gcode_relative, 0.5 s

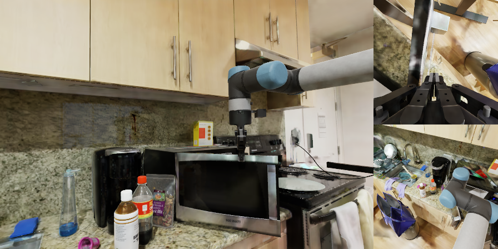R 459 -139 214, 1 -3 -100, -26 96 -3, 1. Camera 308 526 296, 48 -88 5, -88 -48 -2

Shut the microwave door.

G91 G1 X52.8 Y-114.2 Z0.0 A0.0 B0.0 C0.0 S0.6
